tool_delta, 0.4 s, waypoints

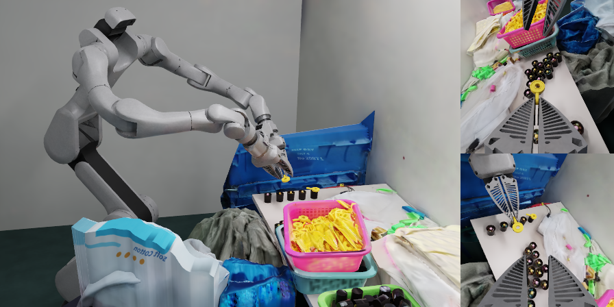R 200 707 1715, 55 71 43, 83 -40 -38, 40. L 215 774 1876, 29 67 -68, -93 36 -4, 6. Camera 907, 0 34 94, 100 0 0

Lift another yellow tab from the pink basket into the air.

R451549481479491545502 L461493508518486455494
